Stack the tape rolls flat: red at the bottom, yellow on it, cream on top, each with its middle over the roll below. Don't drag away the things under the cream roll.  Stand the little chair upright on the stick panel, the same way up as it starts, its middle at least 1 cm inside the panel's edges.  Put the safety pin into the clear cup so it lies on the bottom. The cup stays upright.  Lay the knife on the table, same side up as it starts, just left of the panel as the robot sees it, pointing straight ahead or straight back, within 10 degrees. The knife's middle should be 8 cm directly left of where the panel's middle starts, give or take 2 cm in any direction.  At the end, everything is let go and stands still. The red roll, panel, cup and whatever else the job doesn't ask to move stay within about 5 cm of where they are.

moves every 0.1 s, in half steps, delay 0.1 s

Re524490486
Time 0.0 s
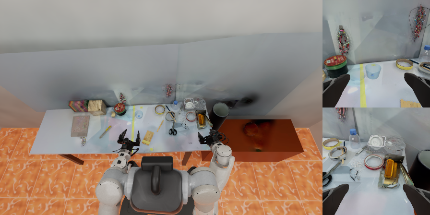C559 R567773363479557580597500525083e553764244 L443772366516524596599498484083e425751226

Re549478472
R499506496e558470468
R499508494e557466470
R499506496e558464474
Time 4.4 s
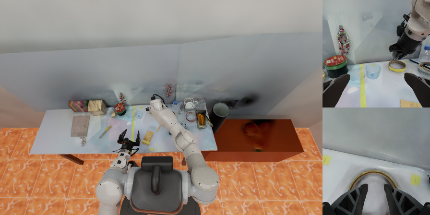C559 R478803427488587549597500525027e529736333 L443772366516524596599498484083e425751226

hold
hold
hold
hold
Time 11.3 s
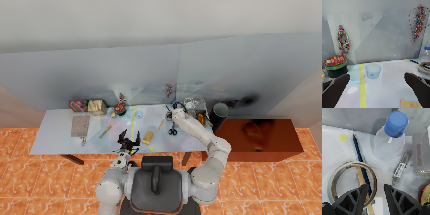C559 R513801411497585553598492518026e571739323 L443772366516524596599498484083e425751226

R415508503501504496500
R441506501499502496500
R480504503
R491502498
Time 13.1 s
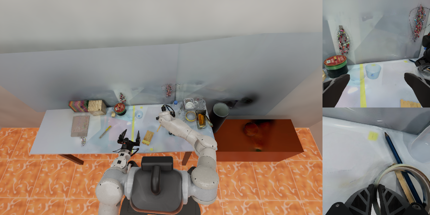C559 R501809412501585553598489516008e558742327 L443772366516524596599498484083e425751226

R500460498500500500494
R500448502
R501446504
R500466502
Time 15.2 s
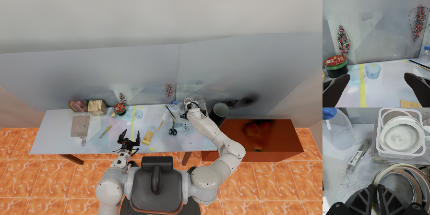C559 R544802410492586550599500517012e590731314 L443772366516524596599498484083e425751226

R502502501498502500514
hold
hold
hold
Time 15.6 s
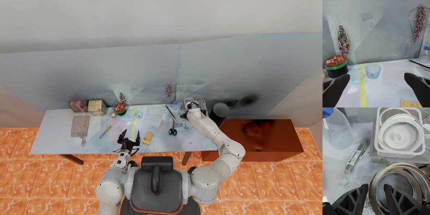C559 R544803410492587549599500516026e591730313 L443772366516524596599498484083e425751226

hold
R501480498
R505462497
R540444487506502501507
R574438473510504500507
R599448459513506501514
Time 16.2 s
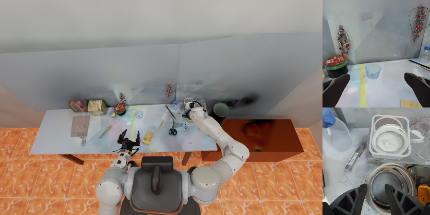C559 R553793407493585552599499514032e596725307 L443772366516524596599498484083e425751226

R604458453513506503511
R615466449513506501514
R614464451513506501509
R610466452510506500511
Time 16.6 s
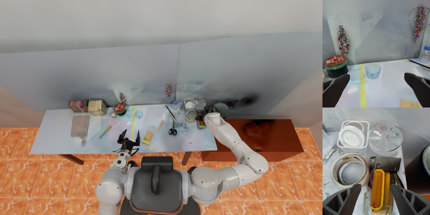C559 R575785397493580560599500511050e608714290 L443772366516524596599498484083e425751226

R603466456510506500507
R576476466506504501507
R552488476504502499500
R522496491
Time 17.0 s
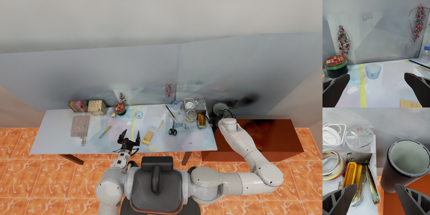C559 R592779390495577564600500508060e612704279 L443772366516524596599498484083e425751226

R507500496
hold
hold
L486508511496500501500
L472516523492500502500
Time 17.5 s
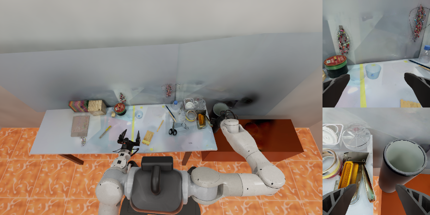C559 R593779390495577564600500508060e612702277 L442772367516526595599498484083e424753229

L445528548488500503490
L427540566482500504490
L411546576481498506487
L407548579479498505491
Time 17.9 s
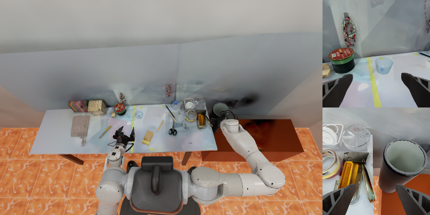C559 R593779390495577564600500508060e612702277 L429780379516537592599498484070e418759242

L406550581477498505488
L404548582479498507492
L404550580479498505488
L406554579476498503491
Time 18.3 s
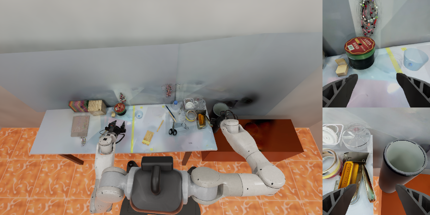C559 R593779390495577564600500508060e612702277 L410790395514552584599499484055e408762263

L411550576479498505488
L416548571479498505492
L438538549482498504493
L454526533488498503500
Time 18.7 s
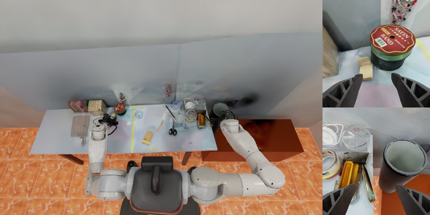C559 R593779390495577564600500508060e612702277 L394799410511564576599501485042e400758281

L481516515494500499500
L491504506
hold
hold
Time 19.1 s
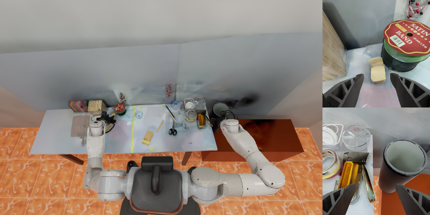C559 R593779390495577564600500508060e612702277 L391801411511566574599500485041e399757286

hold
L501516506500498500500
L503532512
L506540515500498500500
L502536518
